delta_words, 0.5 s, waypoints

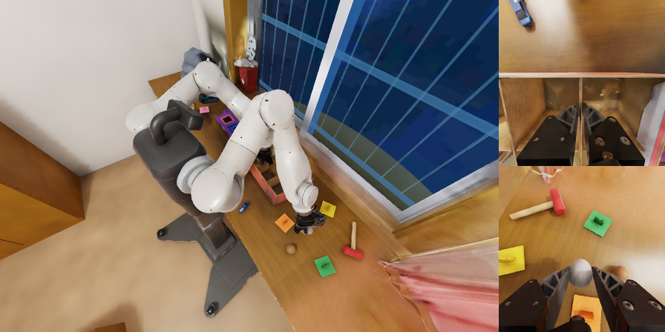R 257 825 241, 31 91 -27, -66 0 -75, 35. L 77 822 594, 0 100 0, -49 0 87, 3. Camera 913, 0 82 58, 100 0 0

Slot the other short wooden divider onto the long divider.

R right 0 tipaway 0 close 35 L up 62 tipaway 0 open 17
